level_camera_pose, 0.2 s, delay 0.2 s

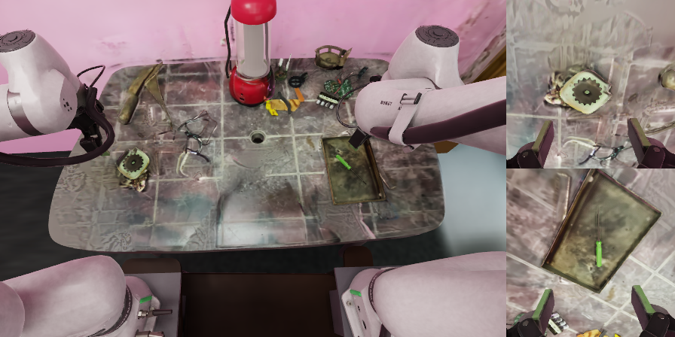R 301 698 407, 0 100 0, -78 0 -62, 91. L -407 702 408, 0 100 0, -17 0 99, 87. Camera 849, -1 91 42, 100 1 0
R575674352500600500422500438091 L398676352500600500483500599087

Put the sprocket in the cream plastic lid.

L399675351500600500483500599087
